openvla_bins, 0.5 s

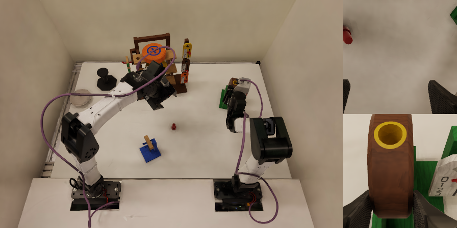R 307 -106 1038, 23 -71 67, 97 23 -8, 34. L -17 -62 900, 28 3 96, 75 -63 -20, 72. Camera 964, 1 -50 -86

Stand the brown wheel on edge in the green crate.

128 133 136 122 128 127 0 128 128 128 128 128 128 223
